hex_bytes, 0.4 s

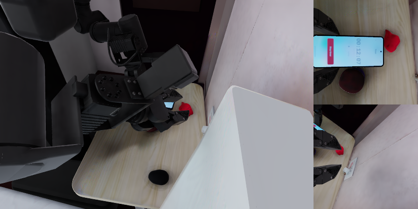R 59 304 302, 58 56 59, 38 45 -81, 35. L -43 497 543, 27 96 -11, -27 -3 -96, 75. Camera 553, 0 69 72, 100 0 0

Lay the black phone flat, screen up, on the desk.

800800800800800800A9977C7B38F48317BD7F0AFC
